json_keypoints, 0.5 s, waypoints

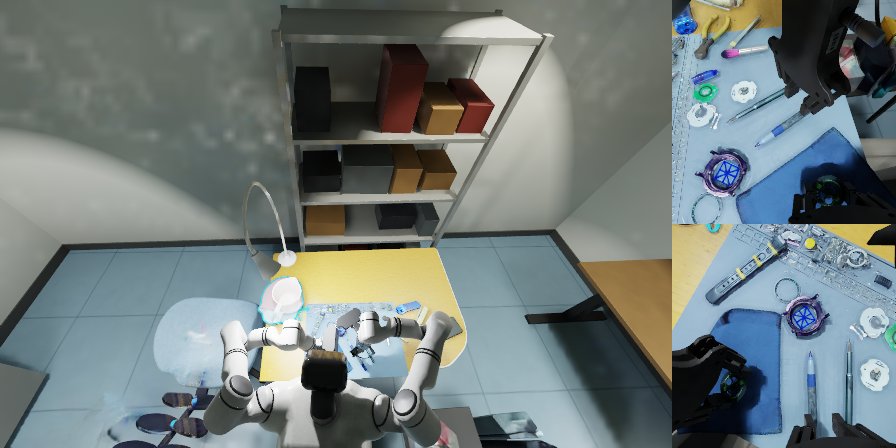R 221 -125 57, 1 2 -100, 57 -82 -1, 24. L 196 -15 39, 0 -42 -91, -100 1 0, 36. Camera -66 -17 1199, 64 2 -77, 6 -100 3
{"right": {"points": [219.8, -127.0, 177.4, 208.1, -107.0, 57.7, 233.3, -142.9, 57.2]}, "left": {"points": [195.6, 35.2, 147.3, 167.4, -15.1, 38.4, 223.7, -15.7, 38.6]}}

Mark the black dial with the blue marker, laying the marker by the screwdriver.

{"right": {"points": [229.5, -164.8, 222.9, 217.7, -147.2, 102.8, 242.8, -183.0, 103.0]}, "left": {"points": [195.2, 11.3, 142.9, 170.8, -19.8, 27.0, 220.4, -20.1, 27.2]}}
